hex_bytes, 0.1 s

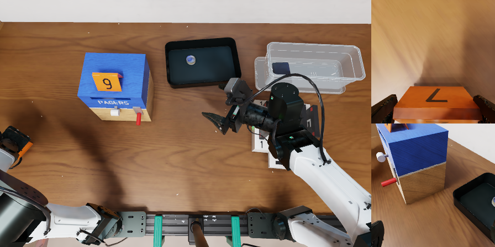R 78 581 261, -82 31 48, 50 0 86, 91. L -563 728 179, -52 77 36, 56 0 83, 66. Camera 786, 0 95 32, 100 0 0

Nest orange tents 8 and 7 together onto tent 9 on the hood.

80080080080080080000C8198557487D47EF83554E
